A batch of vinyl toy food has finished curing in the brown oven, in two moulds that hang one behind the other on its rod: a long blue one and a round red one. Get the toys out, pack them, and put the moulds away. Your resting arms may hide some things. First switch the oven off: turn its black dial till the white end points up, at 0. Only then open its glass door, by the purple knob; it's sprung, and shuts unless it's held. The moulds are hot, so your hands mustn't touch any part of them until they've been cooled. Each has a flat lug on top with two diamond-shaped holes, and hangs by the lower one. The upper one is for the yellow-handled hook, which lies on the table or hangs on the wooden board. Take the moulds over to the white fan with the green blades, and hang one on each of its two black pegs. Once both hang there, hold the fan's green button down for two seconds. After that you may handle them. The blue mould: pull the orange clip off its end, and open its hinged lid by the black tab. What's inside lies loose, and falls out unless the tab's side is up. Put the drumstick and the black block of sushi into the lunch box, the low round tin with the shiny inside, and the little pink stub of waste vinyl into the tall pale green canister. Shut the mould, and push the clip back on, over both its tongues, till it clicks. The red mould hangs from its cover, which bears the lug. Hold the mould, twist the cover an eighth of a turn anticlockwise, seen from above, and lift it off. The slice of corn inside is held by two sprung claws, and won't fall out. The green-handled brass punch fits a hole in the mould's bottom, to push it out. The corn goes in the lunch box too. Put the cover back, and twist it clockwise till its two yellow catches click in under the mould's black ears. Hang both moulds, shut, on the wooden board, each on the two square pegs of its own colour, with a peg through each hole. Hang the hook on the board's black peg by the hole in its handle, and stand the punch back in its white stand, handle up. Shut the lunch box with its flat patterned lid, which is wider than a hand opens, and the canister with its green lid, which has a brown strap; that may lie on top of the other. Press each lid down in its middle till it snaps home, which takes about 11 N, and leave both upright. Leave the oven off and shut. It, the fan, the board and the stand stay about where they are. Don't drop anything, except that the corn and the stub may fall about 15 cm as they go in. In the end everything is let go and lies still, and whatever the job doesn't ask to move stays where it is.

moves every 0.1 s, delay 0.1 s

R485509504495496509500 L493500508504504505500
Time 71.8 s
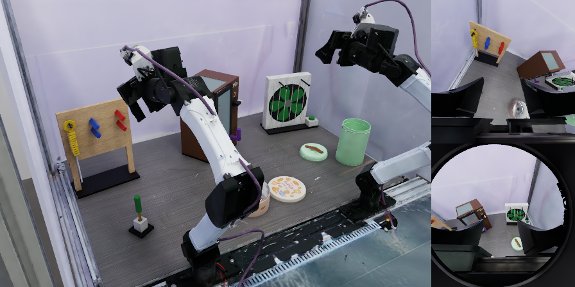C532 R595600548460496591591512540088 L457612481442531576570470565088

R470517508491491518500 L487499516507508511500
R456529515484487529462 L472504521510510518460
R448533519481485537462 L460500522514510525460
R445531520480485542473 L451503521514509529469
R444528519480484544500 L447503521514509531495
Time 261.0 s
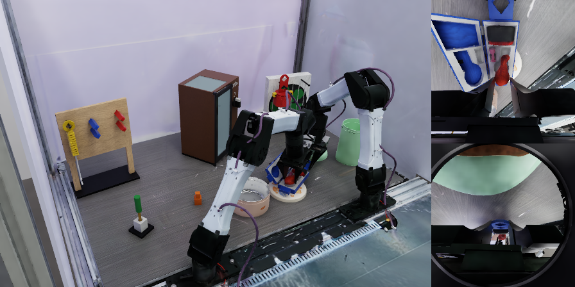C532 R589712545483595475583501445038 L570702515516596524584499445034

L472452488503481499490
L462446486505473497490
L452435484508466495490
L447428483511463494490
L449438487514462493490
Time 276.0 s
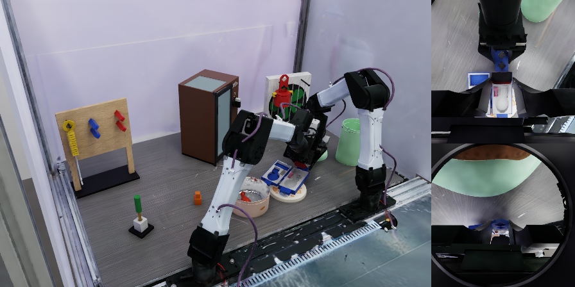C532 R590713545484596476584500445038 L584697536542567561583500444048

L459486451486520509490
L446491438484527511490
L435490430484531510490
L430490423483532510490
L432495426485531509490
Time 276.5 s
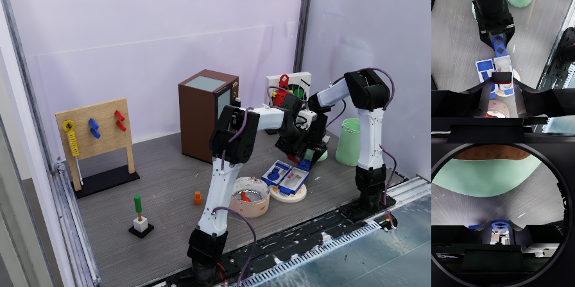C532 R590713545484596476584500445038 L573685525550573547568501426048

L434502427486530509490
L438517435489526508490
L441528441491523507490
L447534449493518506490
L453535456494514505490
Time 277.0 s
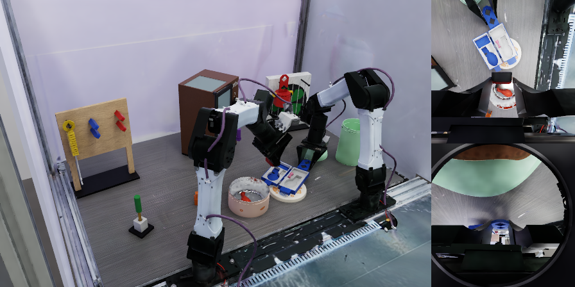C532 R590713545484596476584500445038 L551681510555577531545504411048

L464527465493508503490
L473520471492504502490
L484514476492502501490
L489514475491501500490
L491515474490501500490
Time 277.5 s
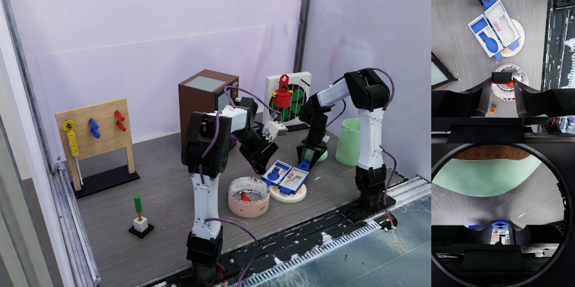C532 R590713545484596476584500445038 L542684507554579530539508408048

L492516474490501500490
L492515475490501500490
L492515475490501500490
L492513478491501500490
L494509483493501500490
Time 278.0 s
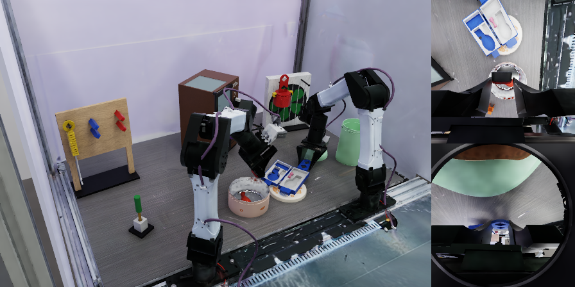C532 R590713545484596476584500445038 L540686504554580527539505408048

L497506490495500500490
L499503494
L500501498
hold
hold
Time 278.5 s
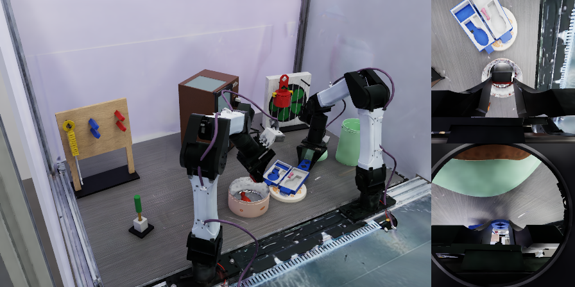C532 R590713545484596476584500445038 L539688500554581522538500408048

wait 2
L504509504501500500490
L506517507502500500490
L507529508
L508536510503499500490
L506538510
L505536510
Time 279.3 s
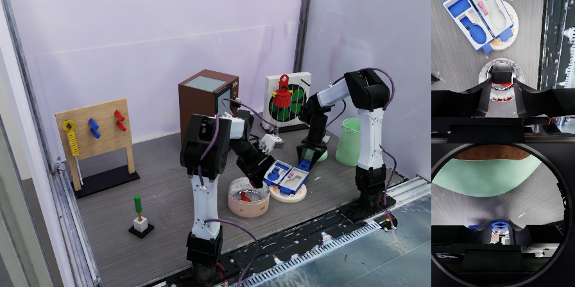C532 R590713545484596476584500445038 L539695500554581522538500408048

L504530509502500500490
L503526509
L502522506500500501490
L501519502499500501490
L502510503500500501514
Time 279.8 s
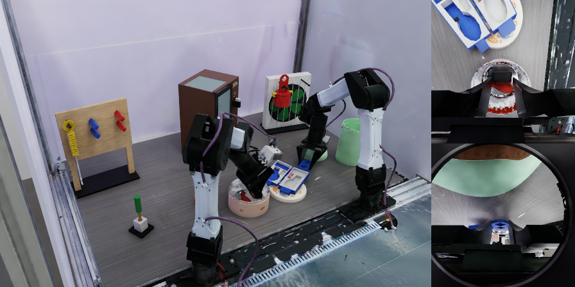C532 R590713545484596476584500445038 L539705500554581522538499408048

L502504503501500500513
L503502504501500500512
L503502504
L503503503
L503502503
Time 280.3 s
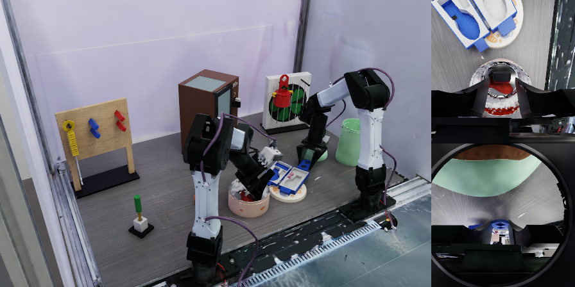C532 R590713545484596476584500445038 L539705499554581522538499408059

R500500500501500500521 L503493504
R500500500501500500521 L503483503499500501500
R500500500501500500520 L500470501
L499458499498499502500
R500487499 L496453499498497502500
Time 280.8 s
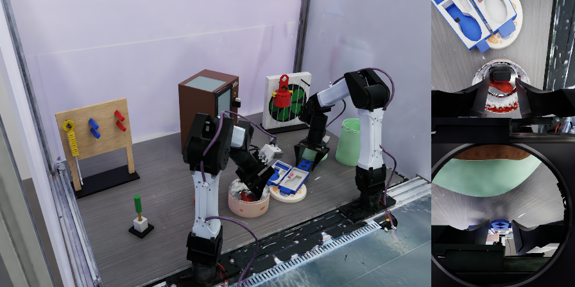C532 R590713545484596476584500445058 L539702500554581521538499408059

R500474498499500499500 L492451497499494504500
R503461496500501495500 L481462494498488504500
R504451497501501492500 L470474491497483505500
R500448494506503484500 L454482493498473503500
R497448488510505476500 L440484498501465502500
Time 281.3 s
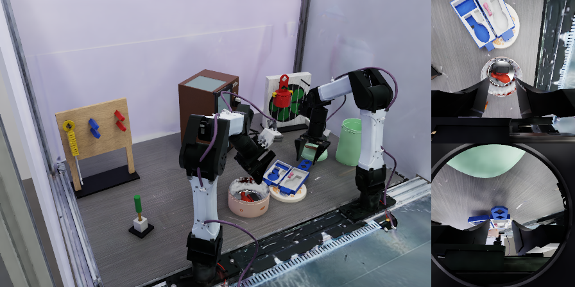C532 R589704544487596476584498446058 L537688500552581525545499411059

R484454483518506470465 L431487496501460501460
R474458481525506467465 L428488493501459501460
R469480486532508475475 L431487493501460501460
R469499492537509483500 L431489492500460501478
R481519497535512494500 L433489492500462501483
